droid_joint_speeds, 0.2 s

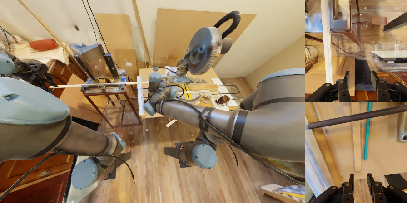R joints -46 -99 -119 -59 101 53, 375 -60 74, -20 3 -98, -17 -99 0, 30. L joints -45 -100 -91 -80 88 135, 489 596 249, -1 -6 -100, -100 0 1, 46. Camera 79 6 753, 46 -10 -88, -11 -99 6

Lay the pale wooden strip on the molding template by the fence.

[0.05, -0.14, -0.10, 0.20, 0.01, -0.02, 0.65, 0.00, 0.00, 0.00, 0.00, 0.00, 0.00, 0.47]
